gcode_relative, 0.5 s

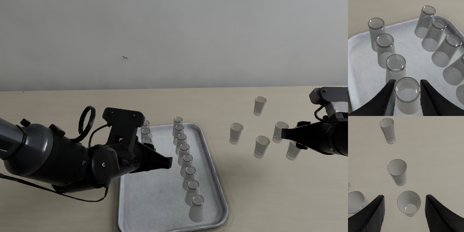R 391 -309 95, 76 2 -65, -5 -99 -9, 44. L 376 50 63, 73 -27 -63, -30 -95 6, 25. Camera 6 -21 462, 78 1 -63, 0 -100 -2

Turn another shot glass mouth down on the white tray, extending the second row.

T1 G91 G1 X-0.5 Y-0.9 Z-5.8 A-3.7 B0.8 C1.6 S44.8
T2 G91 G1 X0.4 Y-0.4 Z-2.4 A3.8 B-1.1 C-1.3 S21.3
